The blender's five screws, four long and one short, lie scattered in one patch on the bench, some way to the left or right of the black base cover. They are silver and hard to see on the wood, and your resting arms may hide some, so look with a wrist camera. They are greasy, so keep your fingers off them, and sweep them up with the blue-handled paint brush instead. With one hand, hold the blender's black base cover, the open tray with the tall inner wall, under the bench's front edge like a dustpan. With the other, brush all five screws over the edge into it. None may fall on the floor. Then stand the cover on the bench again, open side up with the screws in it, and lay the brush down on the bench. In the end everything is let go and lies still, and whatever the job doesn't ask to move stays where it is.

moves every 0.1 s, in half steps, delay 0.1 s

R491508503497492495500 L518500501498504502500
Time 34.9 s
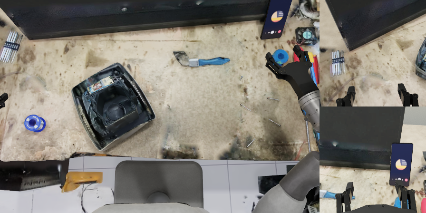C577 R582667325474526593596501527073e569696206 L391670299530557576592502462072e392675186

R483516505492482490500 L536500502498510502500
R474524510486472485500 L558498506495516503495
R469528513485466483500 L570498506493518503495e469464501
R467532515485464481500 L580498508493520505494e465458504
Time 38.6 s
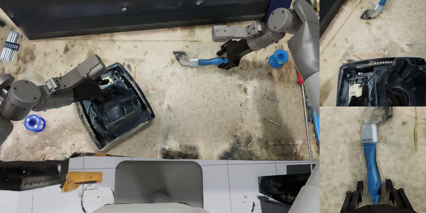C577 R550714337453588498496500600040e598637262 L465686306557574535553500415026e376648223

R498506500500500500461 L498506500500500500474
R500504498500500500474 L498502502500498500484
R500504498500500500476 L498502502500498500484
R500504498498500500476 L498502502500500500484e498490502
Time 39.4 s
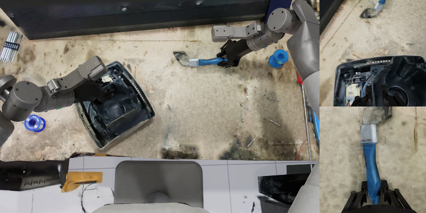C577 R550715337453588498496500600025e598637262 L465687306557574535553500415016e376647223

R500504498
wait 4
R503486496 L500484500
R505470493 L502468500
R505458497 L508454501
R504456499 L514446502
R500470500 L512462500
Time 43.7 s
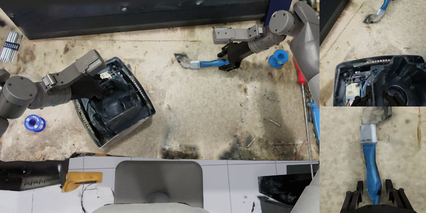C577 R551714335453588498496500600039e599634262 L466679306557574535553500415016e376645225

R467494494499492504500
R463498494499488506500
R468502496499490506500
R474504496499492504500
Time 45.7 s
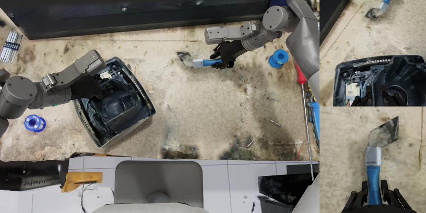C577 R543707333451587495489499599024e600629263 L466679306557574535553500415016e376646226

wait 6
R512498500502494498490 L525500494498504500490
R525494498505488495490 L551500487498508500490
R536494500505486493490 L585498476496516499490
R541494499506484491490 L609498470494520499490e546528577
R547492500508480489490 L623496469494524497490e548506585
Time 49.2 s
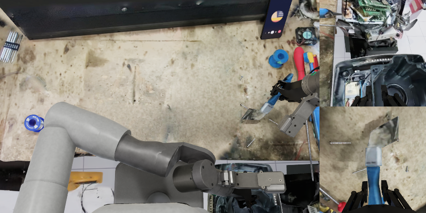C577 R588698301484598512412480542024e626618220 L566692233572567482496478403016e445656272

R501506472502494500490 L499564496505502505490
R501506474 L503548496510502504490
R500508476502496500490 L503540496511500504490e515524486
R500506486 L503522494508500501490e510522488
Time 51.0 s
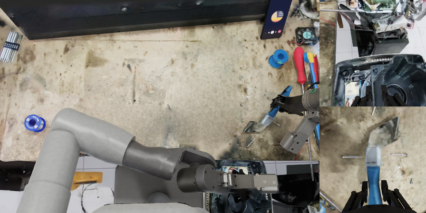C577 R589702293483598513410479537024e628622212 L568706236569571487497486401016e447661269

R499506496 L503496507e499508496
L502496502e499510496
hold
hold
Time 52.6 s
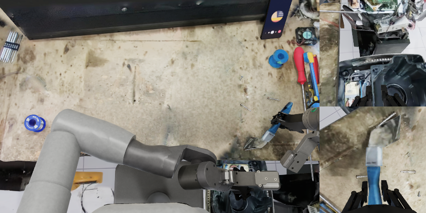C577 R590704280483598511410480539024e628628200 L568706237569571488497486401016e447662269

R495496469e496500475
R498498467498498500490
R500502465
R498500467498500502490
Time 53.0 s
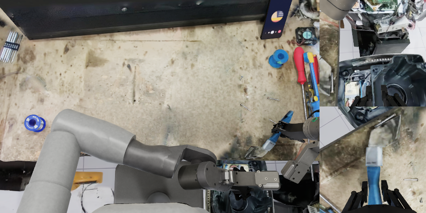C577 R589704273484598509410481539024e627629194 L568706237569571488497486401016e447662269

R499498482
R501496496
R500496502
R500496502
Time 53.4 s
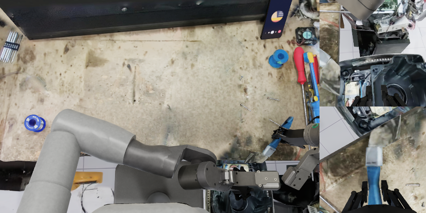C577 R589704270483598508410481540024e626630191 L568706237569571488497486401016e447662269

R500496502
R500496502
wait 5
R499480518
R500462535
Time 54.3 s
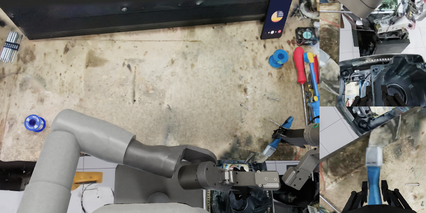C577 R589703270483598508410481540024e627629194 L568706237569571488497486401016e447662269

R500470579505500497490
R497486613509500497490
R494494629509498497490
R495496633509500495490
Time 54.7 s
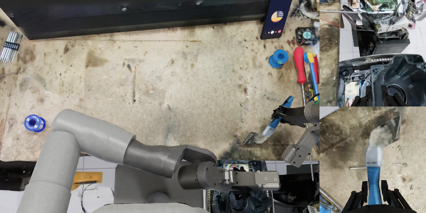C577 R588698287483598512410480538024e628625207 L568706237569571488497486401016e447662269

R496498631507500495490
R496500629507500497490e471490609
R499502609507500497490e473504587
R493506586504500499490
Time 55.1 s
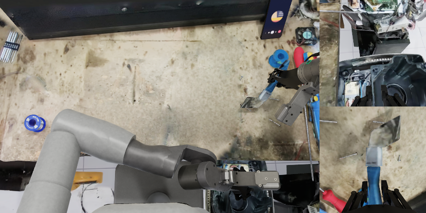C577 R587697314485597518409479537024e624619228 L568706237569571488497486401016e447662269

R498516546
R499526518
R502526486
R501522470
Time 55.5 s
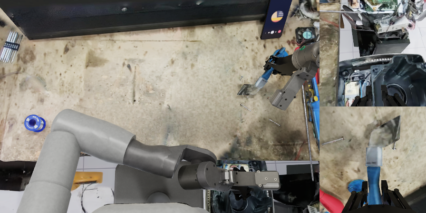C577 R586700322486597520409479536024e621620236 L568706237569571488497486401016e447662269

R501514460
R500508455
R500504451498500500490
R501502449496500499490
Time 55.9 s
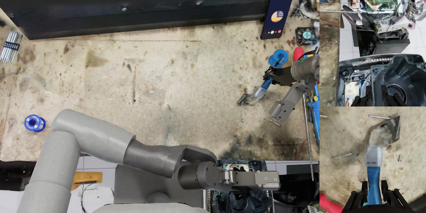C577 R586702313486597519409480536024e624621228 L568706237569571488497486401016e447662269

R502504443
R500504439498500500490
R501504435496502499490
R499502433
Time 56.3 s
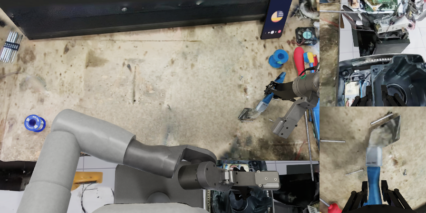C577 R586702301486598517409481537024e626622219 L568706237569571488497486401016e447662269

R500502431496500501490
R499504433
R499504437
R500504441496500499490
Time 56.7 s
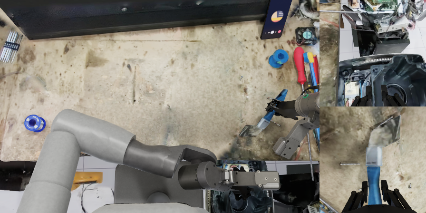C577 R586703289486598515409481537024e628624209 L568706237569571488497486401016e447662269

R499502445
R499502449
R500502455498500502490
R501502460e496490465
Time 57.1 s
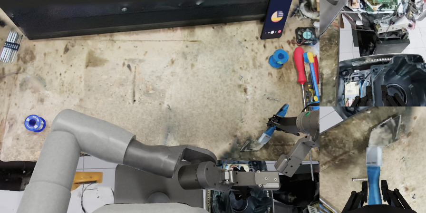C577 R586703277486598513409482538024e628625198 L568706237569571488497486401016e447662269

R501502462e496486467
R502506456
R501504474
R499500492
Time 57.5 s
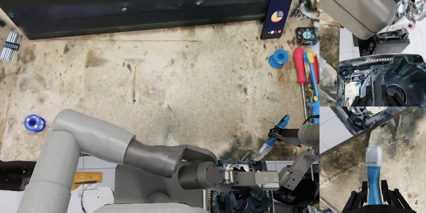C577 R586703271486598512409482538024e627624192 L568706237569571488497486401016e447662269

hold
hold
hold
hold
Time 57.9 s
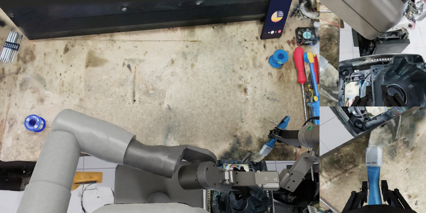C577 R586703270486598512409482538024e627624191 L568706237569571488497486401016e447662269

hold
R499482516
R500464533
R500470579
R499484613506498499490
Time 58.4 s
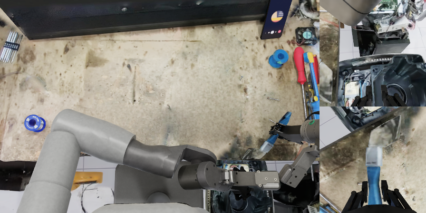C577 R586699277485598512409482538024e627624199 L568706237569571488497486401016e447662269

R497492633508498499490
R496494639508500499490
R496496639506500499490
R496496637506498499490
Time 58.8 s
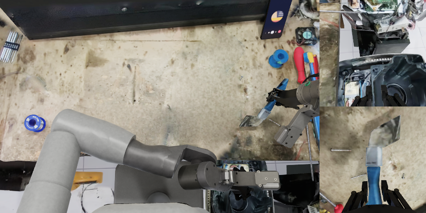C577 R585698301485598516409480536024e626624218 L568706237569571488497486401016e447662269

R498496638508498499490e463516607
R496496637508500499490e454522604
R494502629
R493500625504500501490
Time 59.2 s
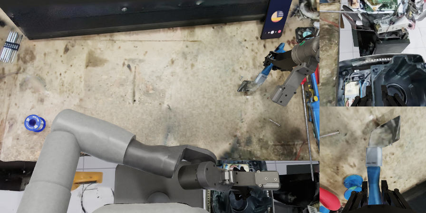C577 R585697328486597521408479534024e619626240 L568706237569571488497486401016e447662269

R497500599506500501490
R498502573
R500518533
R499530504
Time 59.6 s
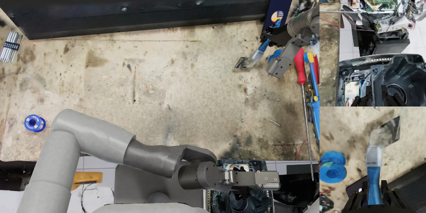C577 R584697346485596523408478533024e610627253 L568706237569571488497486401016e447662269

R504526476
R502512464
R501506458
R500504455498500500490
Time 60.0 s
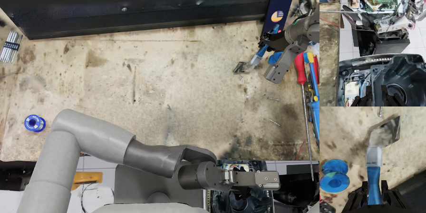C577 R584701342485596523408477533024e612628250 L568706237569571488497486401016e447662269

R501504449
R501504445496500499490
R502506440
R503504438496500499490
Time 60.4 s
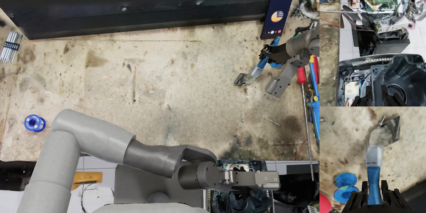C577 R584701330485597521408478534024e618628241 L568706237569571488497486401016e447662269

R502504431
R502504429496500499490
R501506425
R500506427496500499490
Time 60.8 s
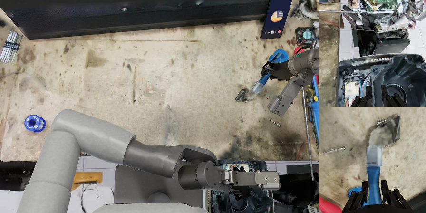C577 R584702318485597519408479534024e623627232 L568706237569571487497486401016e447662269

R501506425494500499490
R501504425
R500504427496500499490
R502504427
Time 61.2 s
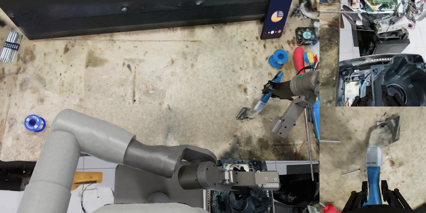C577 R584702303486598517408481535024e626626221 L568706237569571487497486401016e447662269

R502504429496500501490
R502504431
R499504437496500499490
R500504441
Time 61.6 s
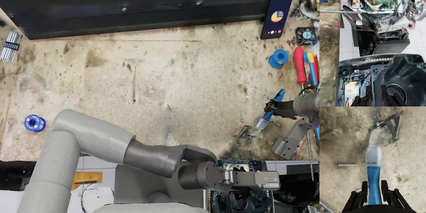C577 R585703289485598514408481535024e628624209 L568706237569571487497486401016e447662269

R501504445496500499490
R501504449
R500504453
R501504458498500502490
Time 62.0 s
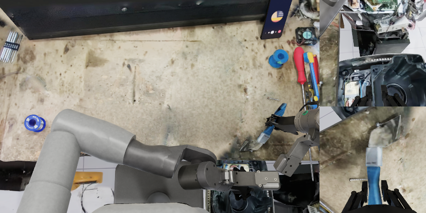C577 R585703278486598513408482535024e628623200 L568706237569571487497486401016e447662269

R501502460
R501502462
R500502476e496484485
R499502492e500486500
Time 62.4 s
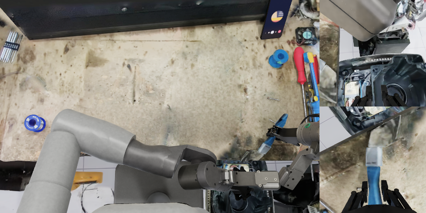C577 R585703271485598512408482535024e627622193 L568706237569571487497486401016e447662269

R500504498
hold
hold
hold
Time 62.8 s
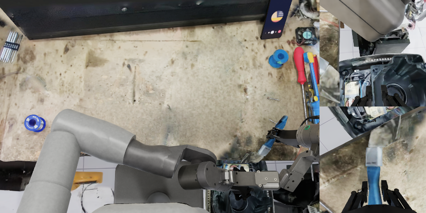C577 R585703270485598511408482536024e627620194 L568706237569571487497486401016e447662269

R507482516 L508502501498502498490
R513462529500502500490 L516502503497504493490
R544468560502514498490 L519504507497504491490
R571486579505522497490 L517506509497506493490
R588496588506528499490 L517506509497506493490
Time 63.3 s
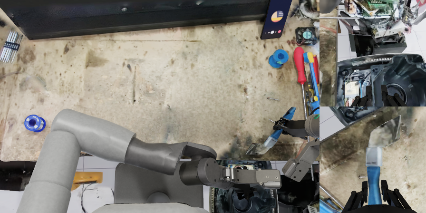C577 R591699278486598512410482541024e627621197 L571706237572568483492484402016e447661269

R590498589506530499490 L519504509497504493490e503506496
R587498584506528499490 L519504507497506493490e503508496
R581498581506526499490 L519502505495506493490
R562496562504520499490 L513500506497502495490
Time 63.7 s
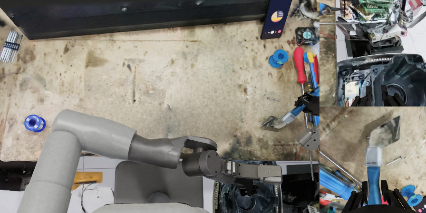C577 R608699295490598519420481557024e628623205 L575707238574564478487482403016e448662269

R543496544502514500490 L504502503
R521498522502506500490
R507498507
hold
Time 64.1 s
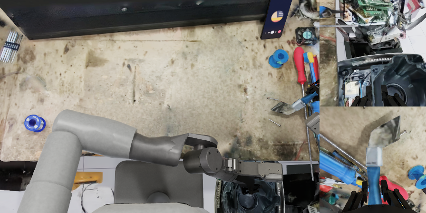C577 R616698302492597521425480563024e628624211 L575707238575563477486481403016e448662269

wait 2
R501514494
R498528489
R493528472
R488516461496502501490
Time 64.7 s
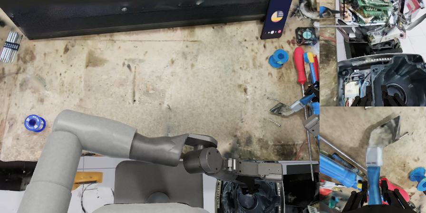C577 R615701301492597522425480563024e628624209 L576707238575562477486481403016e448662269

R487508455496500501490
R486506455496496499490
R482504450496494499490
R481504448498492502490
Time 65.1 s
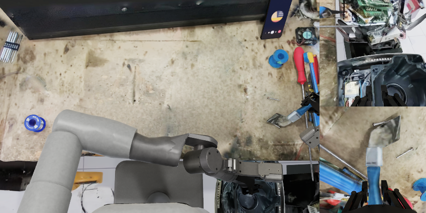C577 R612702293491598519424481562024e628623203 L576707238575562477486481403016e448662269

R481506448498492502490
R483506446496492501490
R482504450496492501490
R486504453496492499490
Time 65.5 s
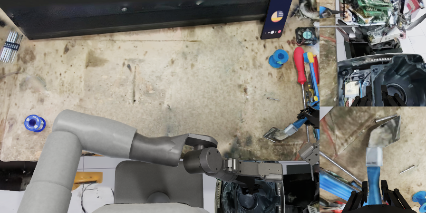C577 R609702283489598517421481558024e627621195 L576707238575562477486481403016e448662269

R486504455496492499490
R487506455496492501490
R489504458498494502490
R490504462498496500490e491478472
